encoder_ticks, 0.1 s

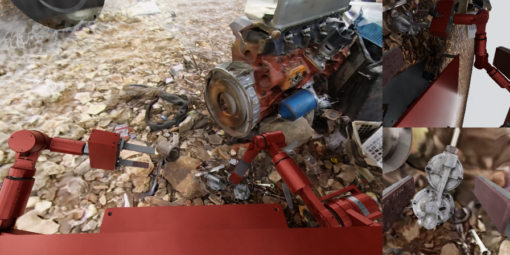R joints 131 -92 -110 -46 14 82 -37, 465 -206 64, 5 6 -100, 79 -61 0, 64. L joints -98 -81 100 -112 -75 88 -31, 408 144 356, 0 -93 -37, 0 -37 93, 94. Torso joints 108. Base. Camera 114 -1 883, 62 0 -78, -2 -100 -2
3540,1003,798,1524,2212,2985,1625,64,928,1121,3191,778,1194,3049,1692,94,108,0,0,2048

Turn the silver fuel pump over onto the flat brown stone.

3542,999,797,1551,2212,2961,1622,63,928,1121,3191,778,1194,3049,1692,94,108,0,0,2048
